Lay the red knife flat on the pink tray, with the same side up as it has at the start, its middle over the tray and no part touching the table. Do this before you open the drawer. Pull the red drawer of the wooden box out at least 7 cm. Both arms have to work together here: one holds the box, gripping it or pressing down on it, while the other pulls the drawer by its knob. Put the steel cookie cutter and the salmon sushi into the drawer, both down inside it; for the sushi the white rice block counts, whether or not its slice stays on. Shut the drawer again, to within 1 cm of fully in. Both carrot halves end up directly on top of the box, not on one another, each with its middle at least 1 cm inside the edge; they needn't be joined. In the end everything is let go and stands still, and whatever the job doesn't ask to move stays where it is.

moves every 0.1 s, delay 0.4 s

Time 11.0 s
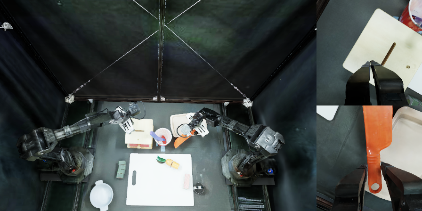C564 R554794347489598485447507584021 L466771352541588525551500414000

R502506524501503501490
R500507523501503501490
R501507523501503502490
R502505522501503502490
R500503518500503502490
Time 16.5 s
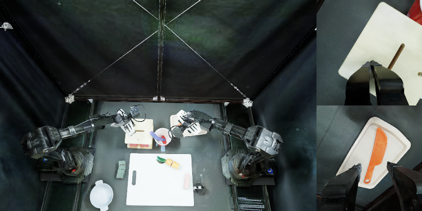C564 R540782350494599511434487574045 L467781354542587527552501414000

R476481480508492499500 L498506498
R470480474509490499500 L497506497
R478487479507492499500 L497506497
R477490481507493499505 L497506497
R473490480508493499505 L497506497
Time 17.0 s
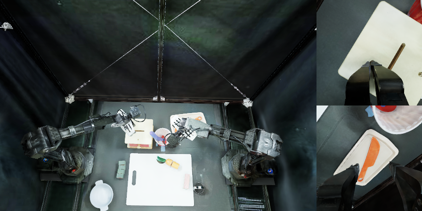C564 R531774341494598521426481565049 L467781354542587527552501414000

R467490473509491498500 L497506497
R476492479506492499500 L498506497
R475495480506492499500 L497506497
R471496481508493499500 L498505497
R466497474509491498500 L497506497
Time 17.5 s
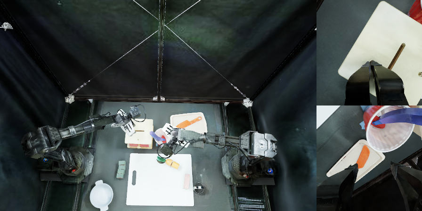C564 R520770332493595531418477553053 L467781354542587527552501414000

R475498479506493499500 L497506497
R475501482506493499500 L497506497
R470503484508493500500 L497506497
R464506479509491499500 L497506497
R475503482506493500500 L498505497
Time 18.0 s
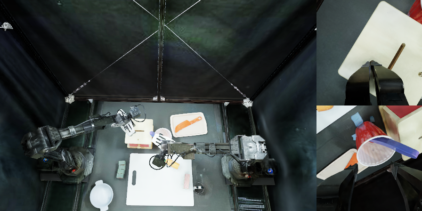C564 R509770323492592539412475540053 L467781354542587527552501414000

R475506485506493500500 L498506497
R470509488507492500500 L497506497
R464513485508490499500 L497506497
R474507487506493500500 L498506498
R476508490506493500500 L498506497
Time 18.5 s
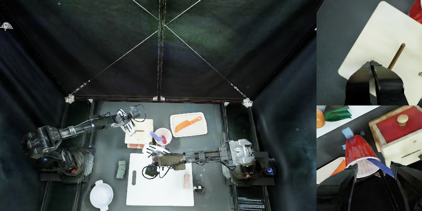C564 R498774318490588546408474530053 L467781354542587527552501414000

R476509494506493500500 L498505497
R476510494506492500500 L498505497
R478506493505493501500 L498506497
R483502493504495501500 L498506497
R486500495504495501500 L498506497
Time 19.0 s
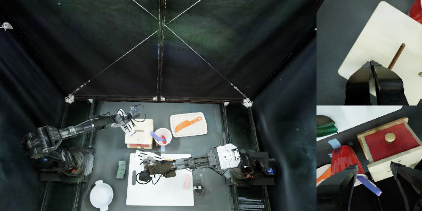C564 R486781315488584553405475519053 L467781354542587527552501414000

R487500496503495501500 L498506497
R488499496503496501500 L498505497
R489498496503496501500 L498505497
R490497496503496501500 L498506497
R490497496503496501500 L498506497
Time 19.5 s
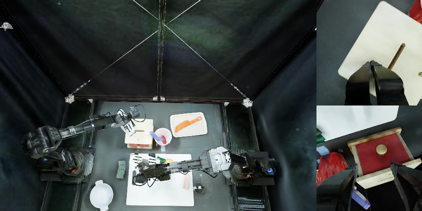C564 R480786315486582556404476511053 L467781354542587527552501414000

R489497495502496501500 L498506497
R492495495502497501500 L498505497
R494493494501498502500 L498506497
R496492495501498502500 L498505497
R496491495501498502500 L497506498
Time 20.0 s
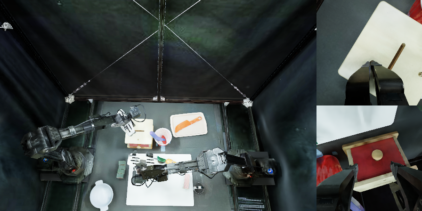C564 R477789315485580558403477508053 L467781354542587527552501414000

R496492495 L498506497
R497492495 L498506497
R497492495 L498505497
R497492495 L498506497
R497492495 L498506497
R497492495 L498506497
R497492496 L498506497
R498492496 L498505497
R498492497 L497506498
R497492497 L498506497
R498492497 L498506497
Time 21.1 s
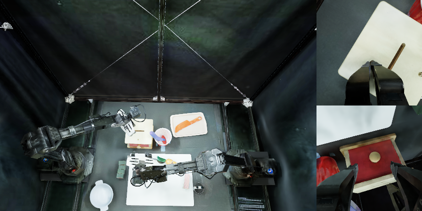C564 R476789315484580558403476507053 L467781354542587527552501414000

R498493497 L498506497
R498493497 L498505497
R498493497 L498506497
R498493497 L498506497
R498492497 L498505497
R498493497 L498505497
R498493498 L498506497
R498493498 L498506497
R498493498 L498506497
R496499506500498503500 L497508498
R494505514500497504500 L497509498
R495511521500498503500 L497511497
R496512526 L498512497
R498513525 L498512497
R499517519 L497511497
